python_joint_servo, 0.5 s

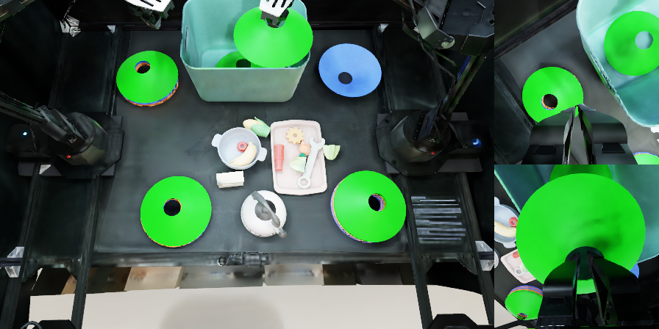R joints -27 17 -32 0 97 -2, 194 -55 268, 5 11 -99, 92 -39 1, 7. L joints 42 -10 9 2 82 -18, 226 231 237, 14 -9 -99, -51 -86 1, 0. Camera -318 18 814, 31 -1 -95, -1 -100 1
right.servo_j([-0.463, 0.295, -0.553, 0.005, 1.694, -0.042])
right.gripper.move(0.007)
left.servo_j([0.741, -0.175, 0.162, 0.028, 1.429, -0.312])
left.gripper.move(0.000)

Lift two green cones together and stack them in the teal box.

right.servo_j([-0.500, 0.479, -0.747, 0.002, 1.698, -0.007])
right.gripper.move(0.045)
left.servo_j([0.828, -0.285, 0.352, 0.045, 1.344, -0.387])
